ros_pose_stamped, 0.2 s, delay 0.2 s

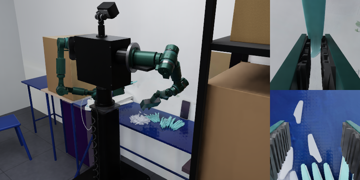R 471 56 60, 33 61 -72, 88 -48 0, 45. L 376 139 301, 69 -69 20, -7 -35 -94, 9. Camera -1037 -1085 920, 72 60 -34, 64 -77 0
right_pose: {position: {x: 0.4713, y: 0.0564, z: 0.0600}, orientation: {x: -0.797, y: -0.473, z: -0.322, w: 0.193}}
right_gripper: {position: 0.0449}
left_pose: {position: {x: 0.3759, y: 0.1386, z: 0.3008}, orientation: {x: -0.326, y: 0.540, z: -0.753, w: 0.188}}
left_gripper: {position: 0.0095}

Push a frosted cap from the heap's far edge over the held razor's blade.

right_pose: {position: {x: 0.4731, y: 0.0572, z: 0.0567}, orientation: {x: -0.799, y: -0.474, z: -0.321, w: 0.185}}
right_gripper: {position: 0.0400}
left_pose: {position: {x: 0.3759, y: 0.1386, z: 0.3008}, orientation: {x: -0.326, y: 0.539, z: -0.753, w: 0.189}}
left_gripper: {position: 0.0000}
